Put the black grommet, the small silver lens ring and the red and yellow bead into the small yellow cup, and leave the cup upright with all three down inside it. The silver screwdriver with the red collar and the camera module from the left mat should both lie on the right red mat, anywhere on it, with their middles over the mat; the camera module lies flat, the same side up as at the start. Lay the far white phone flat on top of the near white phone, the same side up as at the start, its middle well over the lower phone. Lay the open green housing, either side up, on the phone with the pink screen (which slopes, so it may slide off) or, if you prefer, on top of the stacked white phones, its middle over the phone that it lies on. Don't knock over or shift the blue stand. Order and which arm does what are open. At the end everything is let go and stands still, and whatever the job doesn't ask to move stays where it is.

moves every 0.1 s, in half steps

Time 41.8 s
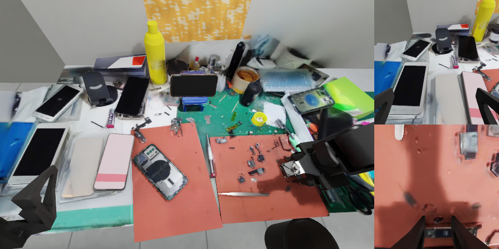C558 R577602282492600498479500598030e615521229 L437567272492535593600500509099e437580155

R500506500
R500506500
R500506500
R500506500
R500506500
R500506500
R500506500
R500506500
R500506500
R500506500499498498495
R500506500499498498495
R500506500499500498492
R498506501499500498492
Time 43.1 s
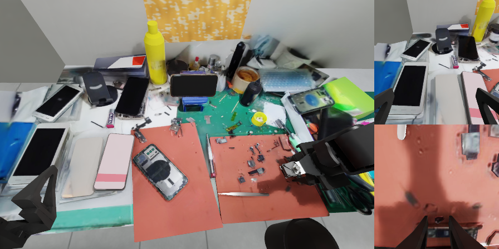C558 R577602282492600498478500598022e615521229 L437567272492535593600500509099e437580155

R498506501499500498492
R498506501499502498492
R500506500499502498492
R500506500500502500494
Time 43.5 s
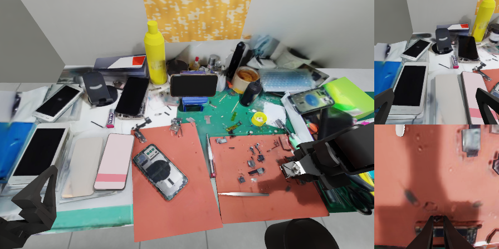C558 R578602282493600498478500598011e615521229 L437567272492535593600500509099e437580155

R497506499500500500495
R496506501500500500495
R494506499498500501495
R494506499498500501495
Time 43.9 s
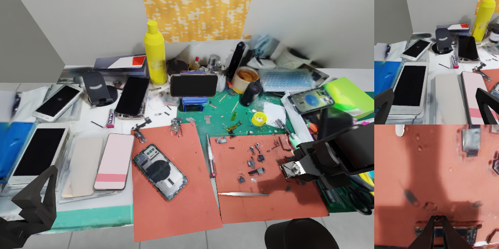C558 R578602282493600498478500598010e615520229 L437567272492535593600500509099e437580155

R496506501500500500506
R499480498497500507500
R497456499496500515500
R493430512495504525500
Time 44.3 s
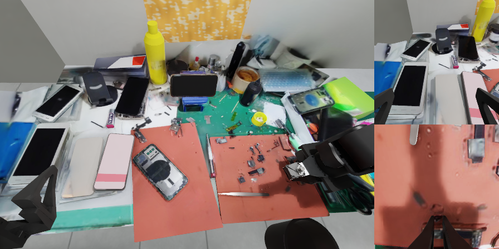C558 R576599280486599494478503597010e616519229 L437567272492535593600500509099e437580155

R496410534499508527500
R493428548503522519500e508456509
R494460545504536509500e503468508
R506492534501536497500
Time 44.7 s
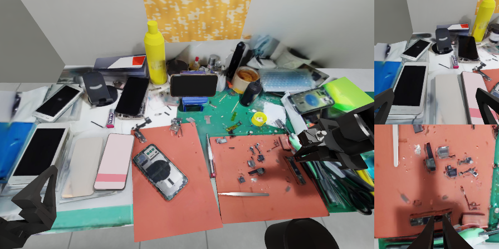C558 R573587289474596500496499600010e617513230 L437567272492535593600500509099e437580155

R503502537500536500500
R493502543499536503500
R484502544501536504500
R472504545502534506500
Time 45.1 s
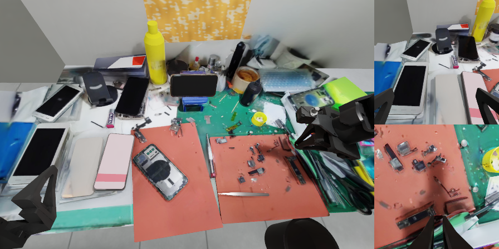C558 R576587297476597508522497597010e617513231 L437567272492535593600500509099e437580155

R461506543500532507500
R461508543498532508500
R465504545501532509500
R466504546503534508500
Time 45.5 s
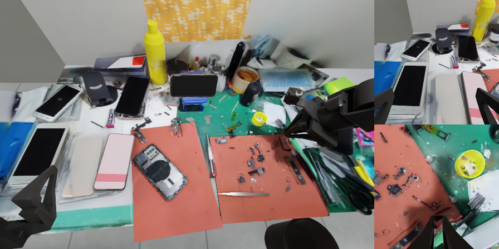C558 R573588307477596517550497587010e612516234 L437567272492535593600500509099e437580155

R464506543500534507500
R461506543498532508500
R460504545501532509500
R464502543501532509500
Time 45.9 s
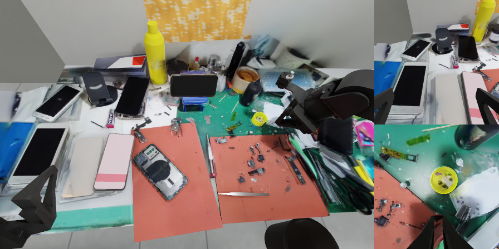C558 R570589315480595523568497573010e607519236 L437567272492535593600500509099e437580155

R466504532501526509500
R467504527500520507500
R473504513499510506500
R473502513500508507500
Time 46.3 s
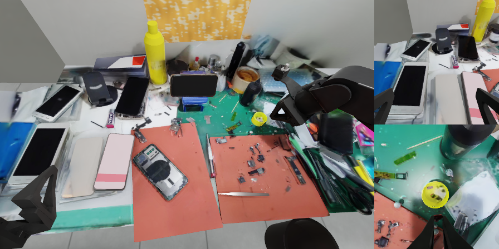C558 R568590321483595527580498560010e603521239 L437567272492535593600500509099e437580155

R477500515502510506500
R474502515501510504500
R469502515499508506500
R469500515500508507500
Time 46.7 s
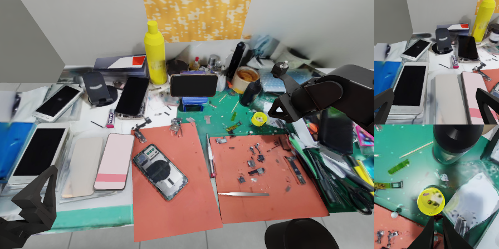C558 R567590323485595528585498553010e601522240 L437567272492535593600500509099e437580155

R473498518502508506500e477514508
R476494514502504506500
R476500507
R480506499
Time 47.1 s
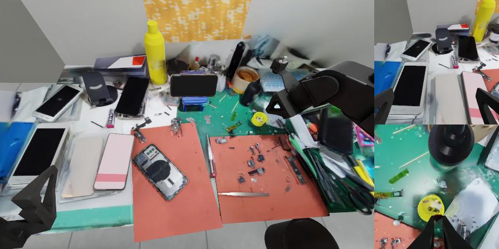C558 R566589326484594530587499550010e599523240 L437567272492535593600500509099e437580155

R483504499
R483504499
R483502499
R488500501
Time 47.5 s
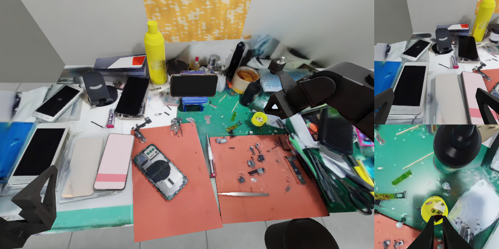C558 R565590326483594529587500550010e598523241 L437567272492535593600500509099e437580155

R494500499
hold
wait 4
R500510500
R500524500
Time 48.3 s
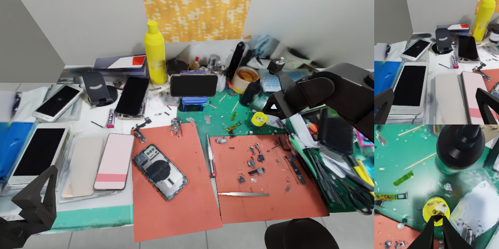C558 R564591326482594530586501550010e598524241 L437567272492535593600500509099e437580155

R501530497
R502534496
R503522498
R504514499
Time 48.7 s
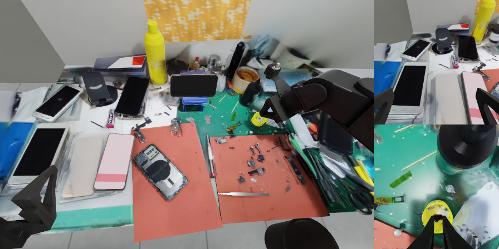C558 R564594326481594530587501550010e596525241 L437567272492535593600500509099e437580155

R504510499
R503508498
R502506499498500497514
R502506499499500496509
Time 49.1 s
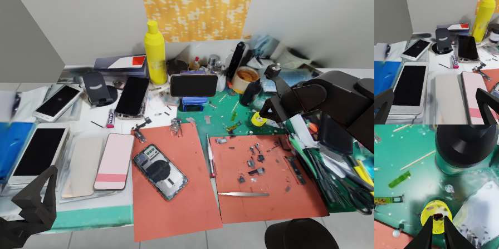C558 R564595326482594530587501550016e596525241 L437567272492535593600500509099e437580155

R500504500
hold
hold
hold
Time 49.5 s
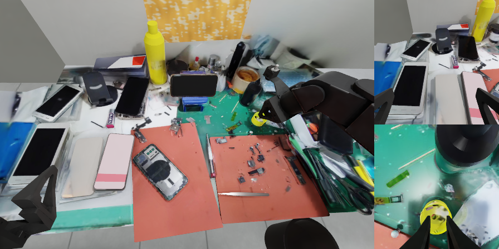C558 R564595326483594530587500550019e596525241 L437567272492535593600500509099e437580155

R497476499
R497450499
R474432486502506503500
R461428470502516503500
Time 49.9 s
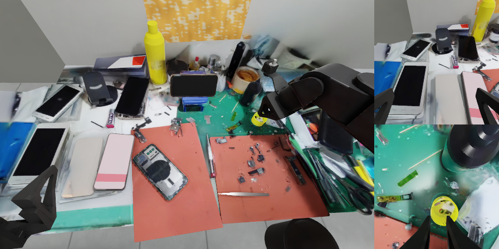C558 R561589323487595528590499545019e597526240 L437567272492535593600500509099e437580155

R436454447502520503514
R412490429499524503514
R397508420498522504508
R392504423498522504500
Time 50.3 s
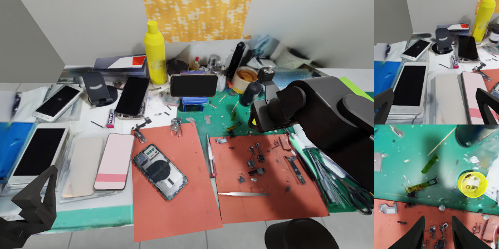C558 R550588311496596528598498521032e598533236 L437567272492535593600500509099e437580155

R382496427501520504500
R385496428501520504500
R405516433498514504500
R418528441498506504500
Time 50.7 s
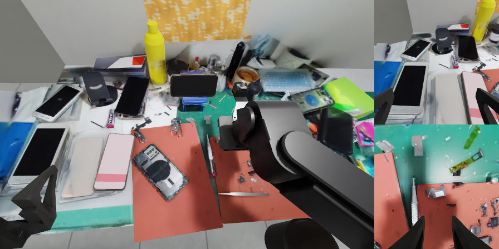C558 R531590299499596528600499505032e588541236 L437567272492535593600500509099e437580155

R447532456
R461530466e481508503
R478520481e490496507
R484510487
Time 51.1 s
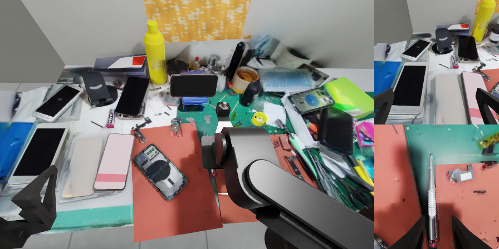C558 R525597292500596526600499505032e584544235 L437567272492535593600500509099e437580155

R490494499
R490492499
R493492500
R494490502
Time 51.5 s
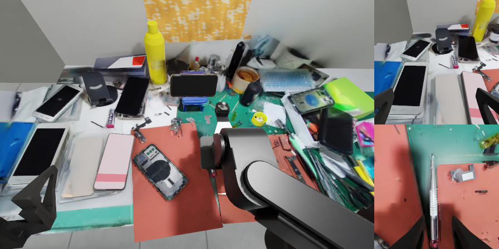C558 R525597292500596527600499505032e583544235 L437567272492535593600500509099e437580155

R494492502
R497494502
R497494502
R498496504
R499496503
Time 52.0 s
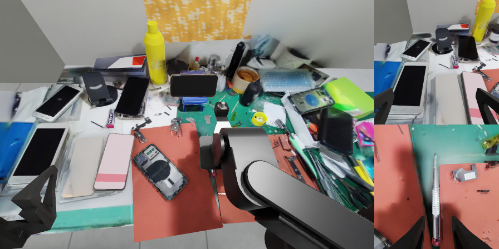C558 R524596292499596527600499506032e583544236 L437567272492535593600500509099e437580155

hold
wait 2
R500506500
R498514497
R499520496
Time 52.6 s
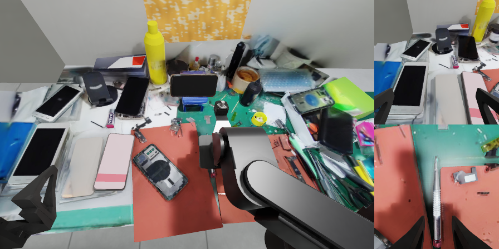C558 R523596292499596529600500506032e583544236 L437567272492535593600500509099e437580155

R498526494497498499500
R503528493e498500501
R509532492e500500500
R517530496497504495500
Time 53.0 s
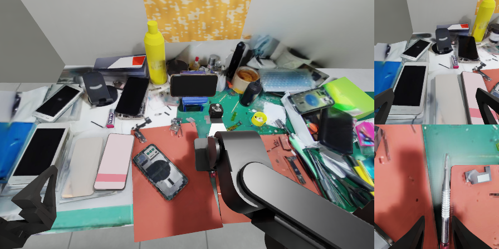C558 R521598292496596529600502508032e583544236 L437567272492535593600500509099e437580155

R518526498497504495500
R515526497497504495500
R512526497
R508524494
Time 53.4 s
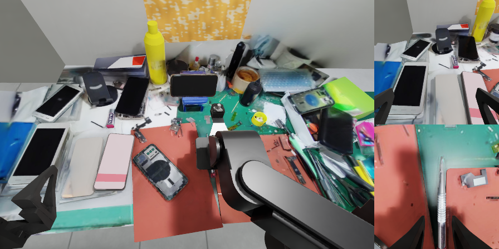C558 R522599293497596529600501507032e582544236 L437567272492535593600500509099e437580155

R509522492
R509520492
R509520492
R509520492
R509520492
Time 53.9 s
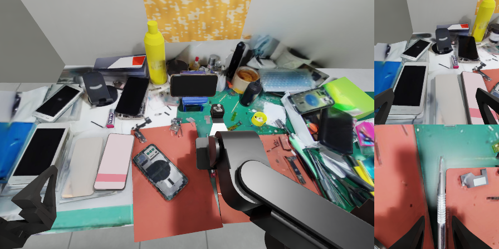C558 R522600293498596529600501507032e582544236 L437567272492535593600500509099e437580155

R507518493
R504510495
R502504499
hold
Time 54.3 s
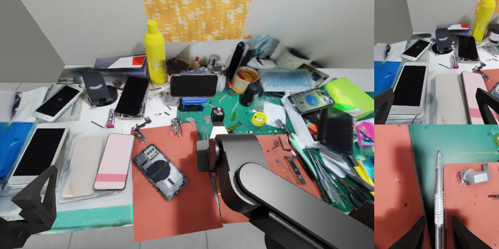C558 R523602292499596527600500506032e582545235 L437567272492535593600500509099e437580155

hold
R500500500500500500495
R500500500500500500495
R500500500500500500490
R500500500500500500490
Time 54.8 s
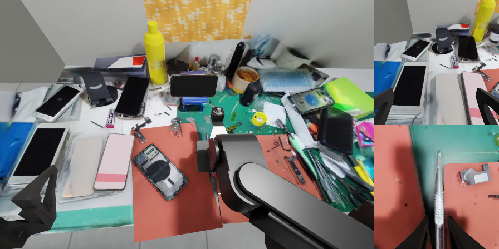C558 R523602292499596527600500506020e582545235 L437567272492535593600500509099e437580155

R502500499500500500490
R502500499500500500491
R500500500500500500493
R500500500500500500495
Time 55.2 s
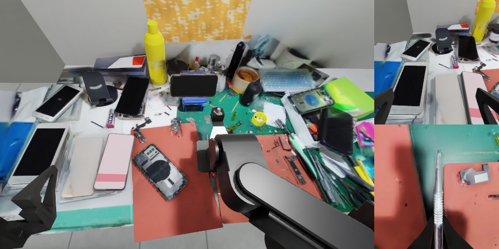C558 R523602292499596527600500506009e582545235 L437567272492535593600500509099e437580155

R500500500500500500495
R500500500500500500495
R502476499500500500505
R503452498
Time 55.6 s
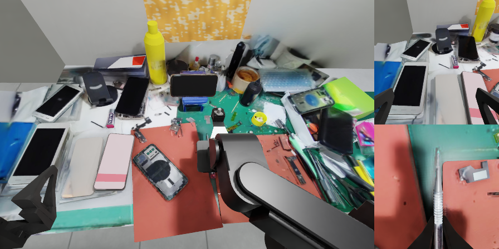C558 R523601290499597525600500505009e583545235 L437567272492535593600500509099e437580155

R520448494503484501500
R532448498508472502500
R547464502507486500500
R541484497504488499500
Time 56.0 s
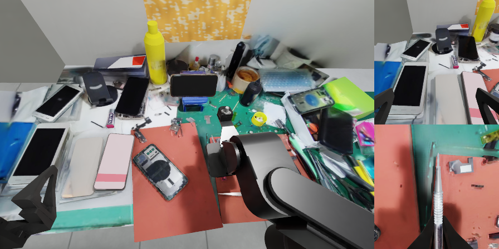C558 R527596289496596526598499518009e590541234 L437567272492535593600500509099e437580155

R523492492503480501500e544474495
R518490491501486502500e535474498
R530498502
R515496512
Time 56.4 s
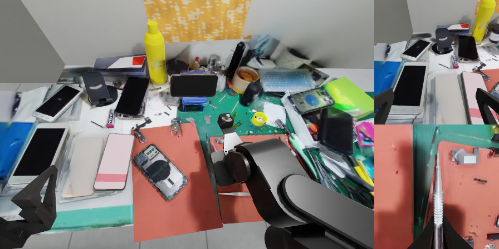C558 R529598286493597525597500526009e594540233 L437567272492535593600500509099e437580155

R507500510
R509506506
R509502506
R509508503
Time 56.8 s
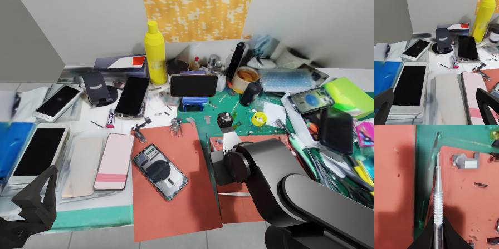C558 R529599287493596527596500527009e594540233 L437567272492535593600500509099e437580155

R509512503
R511516502
R511512502
R508504502
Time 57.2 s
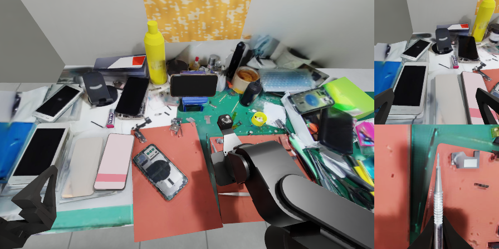C558 R530601287493596527596500527009e594540233 L437567272492535593600500509099e437580155

R508502502
R508502502
R508504502
R508502502
R508502502
R508502502
R506502501
hold
R503502501500500500515
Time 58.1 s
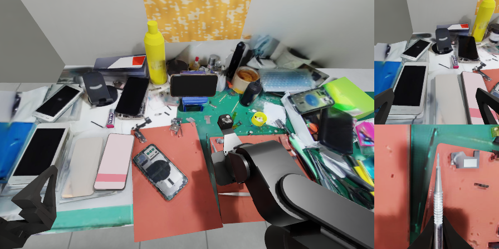C558 R530601287493596526596500527011e594540233 L437567272492535593600500509099e437580155

R503502501500500500515
R500500500500500500511
R494494502
R496494501
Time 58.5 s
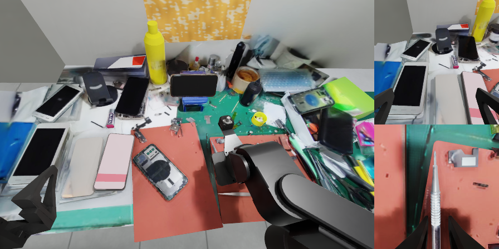C558 R530602287493596526597500526023e594541233 L437567272492535593600500509099e437580155

R496494501
R496494501
R496468501
R498442501
R482420519508504502500
R474410537513512501500
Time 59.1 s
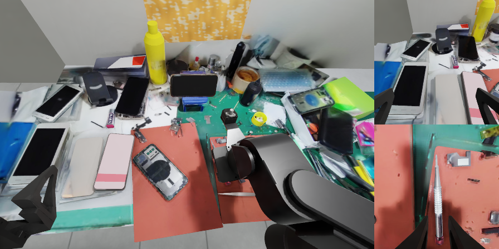C558 R530593288495597525598500521023e593538235 L437567272492535593600500509099e437580155

R449442546516522499526
R422470549517528501526
R401496546514528503515
R422506552515532497500
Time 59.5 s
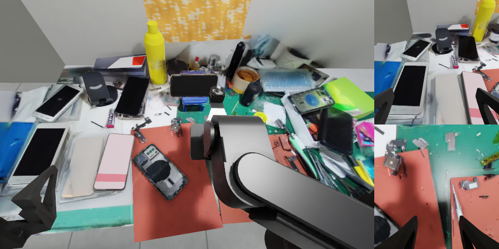C558 R517588296500593536600500500049e578538241 L437567272492535593600500509099e437580155

R438508558514538496500e382502528
R434504560515538497500
R434506553511532498500
R442512546509530499500
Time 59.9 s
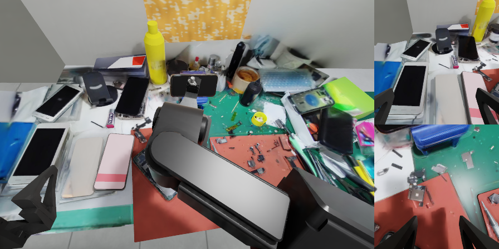C558 R504590306510589545597500477049e556540244 L437567272492535593600500509099e437580155

R462520540505520497500
R468528531499508498500
R482522524
R491514516
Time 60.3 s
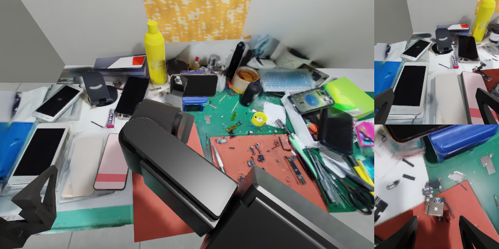C558 R498595312514588545596499472049e543540243 L437567272492535593600500509099e437580155

R493500512
R494494506
R492490506
R491490504
R491490504
R491490504
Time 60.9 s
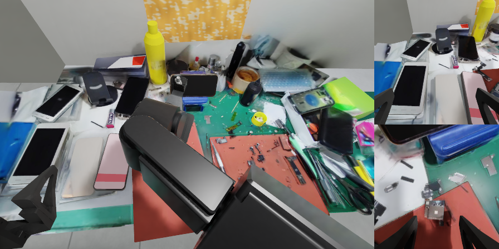C558 R498595312514588545596499471049e542540243 L437567272492535593600500509099e437580155

R492492503
R497496502
hold
hold
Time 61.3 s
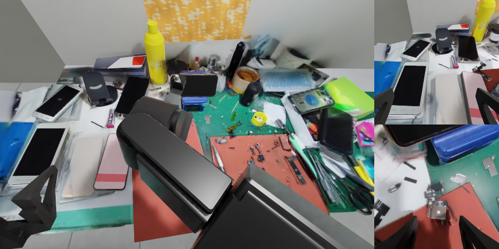C558 R498594313514588545596499471049e541539243 L437567272492535593600500509099e437580155

hold
hold
R498510504498504501500
R497516509500508500500
R499514506497506499500
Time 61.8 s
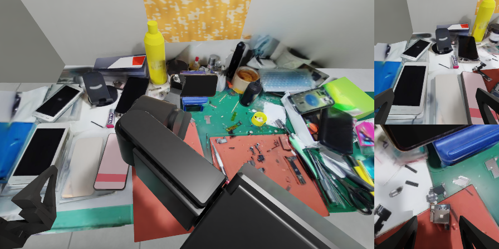C558 R497596314515588545595500469049e539539243 L437567272492535593600500509099e437580155

R500514500
R508514504
R507516500
R502516496
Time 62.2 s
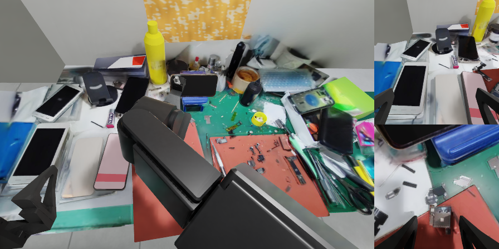C558 R497598315515588545595500468049e537538243 L437567272492535593600500509099e437580155

R499516496
R501522494
R501520494
R503518493
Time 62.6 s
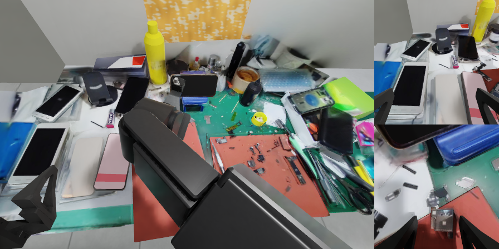C558 R497599315515588545595500468049e536538243 L437567272492535593600500509099e437580155

R503514493
R503512493e501496502
R500512493e501496502
R510504501
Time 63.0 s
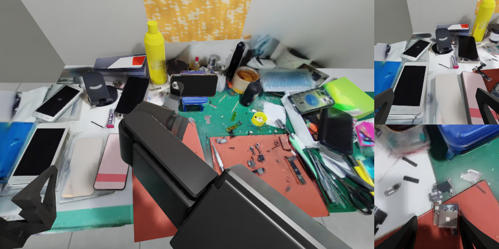C558 R496601314513589543595501468049e536538243 L437567272492535593600500509099e437580155

R511502502
R511500502
R511500502
R507500503
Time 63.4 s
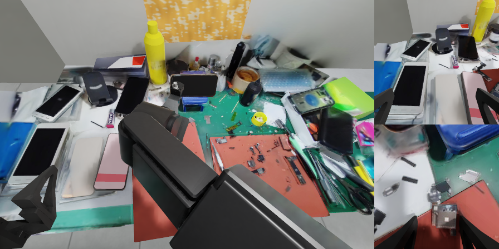C558 R496601314514589543595500468049e536538243 L437567272492535593600500509099e437580155

hold
hold
R501500502502500499495
R500500500502500499495
R499502498500500500490
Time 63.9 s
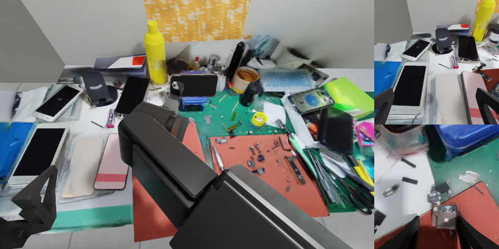C558 R496601314515589544595500468043e536538243 L437567272492535593600500509099e437580155

R500502500500500500490
R499502498500500500490
R502502499500502500490
R502502499500502500490
